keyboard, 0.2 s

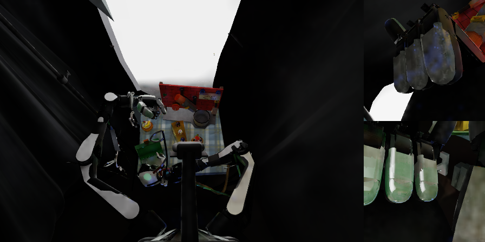R -193 1050 262, -18 96 23, 92 8 39, 15, tips 50 99 67, 58 66 76, 27 85 -5, 45 78 -12, 57 81 -32. L -119 757 441, 68 -59 -44, 73 49 47, 51, tips 35 -112 75, 40 -38 82, 18 -76 6, 34 -76 -8, 48 -75 -21. Camera 1076, -1 88 47, 100 1 0

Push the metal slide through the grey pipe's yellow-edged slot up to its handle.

R> d2 r3 w2 k1 e2 l5 z23 thumb 0 6 1 index 1 -6 2 L> x2
